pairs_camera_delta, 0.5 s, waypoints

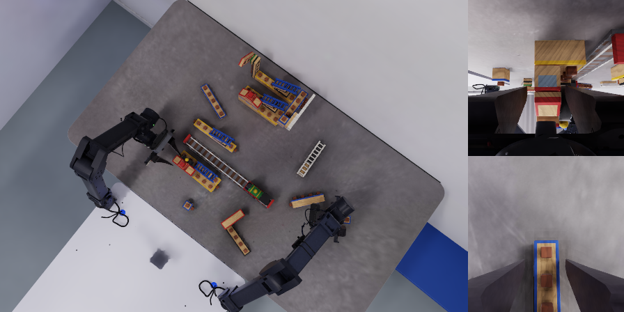R 421 244 1456, 51 15 84, -10 99 -12, 48. L -231 10 1473, 68 60 43, 63 -77 9, 45. Camera 1526, -1 -13 -99

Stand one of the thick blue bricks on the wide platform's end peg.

R: position x=+6 y=+3 z=+23 rotation rx=-0.4 ry=-0.2 rz=-0.3 grip=-1 | L: position x=+14 y=+8 z=+9 rotation rx=-0.1 ry=+0.5 rz=-0.4 grip=+1
